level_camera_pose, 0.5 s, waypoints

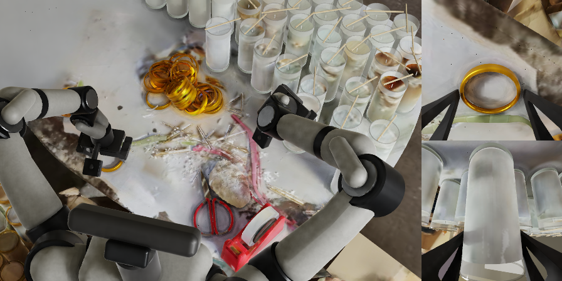R 225 1069 778, 56 73 39, -59 2 81, 69. L -275 1245 762, 0 100 2, -98 -1 18, 89. Camera 1260, 0 84 55, 100 0 0
R556767444556573539441502581069 L431811440500600502402499518089

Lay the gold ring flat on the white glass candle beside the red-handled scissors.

R556767444557573539441503581028 L431812439500600502402500518049
